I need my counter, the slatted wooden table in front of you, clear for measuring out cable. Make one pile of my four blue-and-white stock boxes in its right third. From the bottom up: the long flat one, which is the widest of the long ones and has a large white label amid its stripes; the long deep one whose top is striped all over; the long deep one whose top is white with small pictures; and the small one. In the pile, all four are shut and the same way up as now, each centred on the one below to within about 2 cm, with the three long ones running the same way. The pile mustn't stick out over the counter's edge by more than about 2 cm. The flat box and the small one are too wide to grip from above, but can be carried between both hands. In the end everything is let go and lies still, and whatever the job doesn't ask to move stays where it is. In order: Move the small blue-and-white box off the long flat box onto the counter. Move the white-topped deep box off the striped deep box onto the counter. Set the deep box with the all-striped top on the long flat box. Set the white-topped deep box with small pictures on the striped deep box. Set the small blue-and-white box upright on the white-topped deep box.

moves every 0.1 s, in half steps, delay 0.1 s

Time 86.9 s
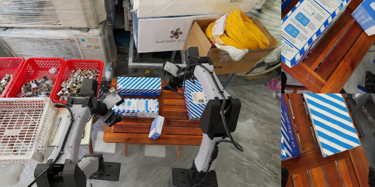C558 R533677383445580523528491596093 L474673330541587526563493423093

R351500559529464509500 L440482455493456513500
R349502556531460511500 L440476461497458514500
R368514554531462511500 L447472472501464514500
R386522550531466511500 L452468483505468513500
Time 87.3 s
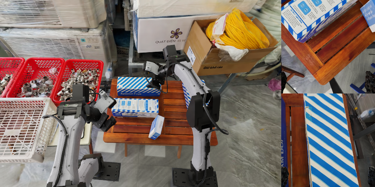C558 R509682390438576518509485598093 L467670323533589530577492437093

R430522533521480506500 L464468500511480513500
R464516520514492503500 L470472513515488514500
R484496516514498503500 L478480516513494511500
R492490517514500503500 L480484516511494511500
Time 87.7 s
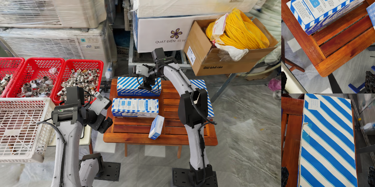C558 R501688391436575515502482598093 L464668322530590533581494442093

R493488513512500503500 L482484514511494511500
R492480515512500503500 L482484514511496511500
R492476515512500503500 L482484514511496511500
R493476513512500503500 L484484514511496511500
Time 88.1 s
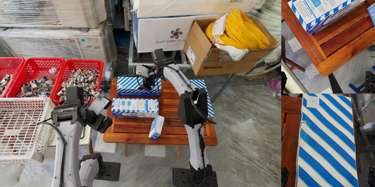C558 R501689391436575515502481598093 L464668322529590533581495442093

R493478511510500503500 L486486515511496509500
R495480510508500503500 L491490513509498507500
R496484504 L493494511506498503500
R498484502 L497496510
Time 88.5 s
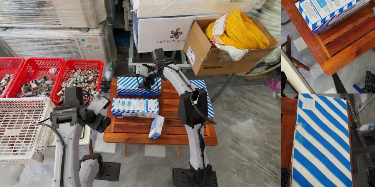C558 R500688393435574518502478598093 L462667323525590536582500443093

R498486500 L499498508
R500486500 L499500506
R500488500
R500488500
